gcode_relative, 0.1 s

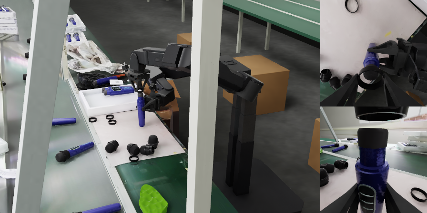R 582 -11 107, 85 52 2, 52 -85 0, 36. L 586 -20 208, 1 0 -100, -84 -55 -1, 41. Base. Camera 1093 1866 995, -28 -87 -41, -95 31 0

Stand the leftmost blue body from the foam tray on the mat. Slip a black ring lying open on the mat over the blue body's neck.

T1 G91 G1 X-0.2 Y0.6 Z0.5 A0.0 B0.0 C0.0 S19.6
T2 G91 G1 X0.0 Y0.0 Z0.0 A0.0 B0.0 C0.0 S34.6
